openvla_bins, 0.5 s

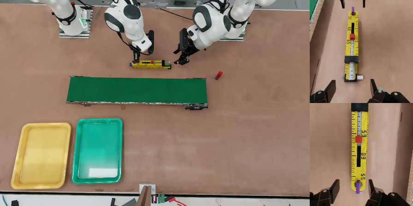R -99 -269 1082, -1 29 96, 0 96 -29, 56. L 122 -268 1094, -58 25 78, 1 -95 31, 66. Camera 1036, 1 -32 -95

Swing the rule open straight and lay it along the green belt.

128 128 128 128 128 128 160 128 128 128 128 128 128 189
